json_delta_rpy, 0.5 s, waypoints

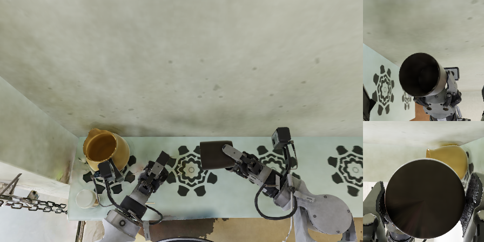R 359 -90 183, 61 79 -10, 5 -16 -99, 73. L 336 65 200, 87 -49 -5, -3 -16 99, 107. Camera 188 16 762, 41 1 -91, 0 -100 -1

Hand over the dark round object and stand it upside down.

{"right": {"position": {"x": -23.4, "y": -55.4, "z": -32.6}, "rotation": {"roll": -36.6, "pitch": -6.8, "yaw": 14.0}, "grip": 0.42}, "left": {"position": {"x": 25.1, "y": 53.2, "z": 12.3}, "rotation": {"roll": 36.0, "pitch": -7.5, "yaw": -0.2}}}
